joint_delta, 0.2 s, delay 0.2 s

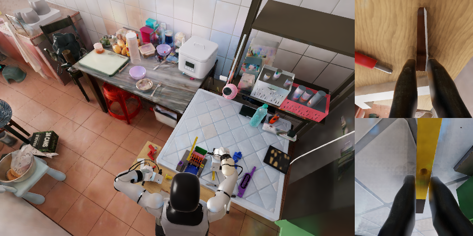R joints -90 -42 95 52 -47 -55 19, 358 -190 43, 21 1 -98, 8 100 3, 14. L joints -91 86 -116 -30 -14 39 -43, 197 223 22, 1 9 -100, -98 18 1, 12. Camera -139 36 1199, 57 3 -82, 8 -100 2

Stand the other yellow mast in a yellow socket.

R489492494498505500504486 L500500500499500501500488
